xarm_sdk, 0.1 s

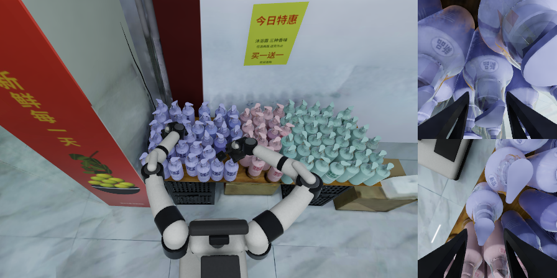R 421 -112 241, -3 7 -100, 89 46 1, 47. L 542 260 196, -12 25 -96, -90 -44 0, 48. Camera -126 30 1308, 53 -1 -85, -2 -100 0
right.set_servo_cartesian([421.3, -111.8, 241.2, 179.7, -4.4, 117.3])
right.set_gripper_position(446)
left.set_servo_cartesian([541.8, 259.7, 196.1, -180.0, 16.0, -63.9])
left.set_gripper_position(449)

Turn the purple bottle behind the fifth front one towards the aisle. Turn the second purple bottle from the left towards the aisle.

right.set_servo_cartesian([421.4, -112.0, 241.1, 179.7, -4.4, 117.3])
right.set_gripper_position(463)
left.set_servo_cartesian([541.7, 261.1, 220.5, -180.1, 16.0, -63.5])
left.set_gripper_position(459)
